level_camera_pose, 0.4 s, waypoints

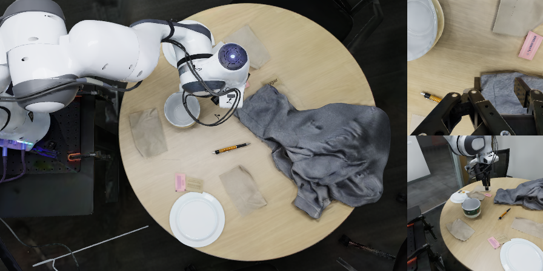R 85 1247 279, 5 100 -4, 74 0 68, 50. Camera 1381, 0 99 12, 100 0 0
R521812320505600496574500568050

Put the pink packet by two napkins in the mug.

R534833338500600500588500548051
